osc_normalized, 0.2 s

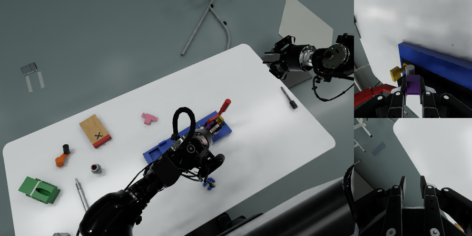R 484 -365 206, 70 5 -71, -63 51 -59, 29. L 377 -86 78, 33 -59 -74, -4 77 -64, 22. Camera 136 167 847, 40 -20 -89, -45 -89 0

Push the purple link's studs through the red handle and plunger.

[0.000, 0.000, 0.000, 0.000, 0.000, 0.000, 0.32, 0.007, 0.002, 0.001, -0.002, -0.004, 0.006, 1.00]
